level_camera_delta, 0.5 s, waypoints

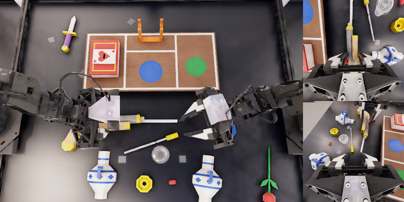R 88 642 111, -76 62 -19, -26 -2 97, 34. L -133 676 127, 34 94 1, 4 0 -100, 39. Camera 693, -1 96 27, 100 1 0

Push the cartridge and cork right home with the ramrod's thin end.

R514506493498496497501 L500500500500500500487
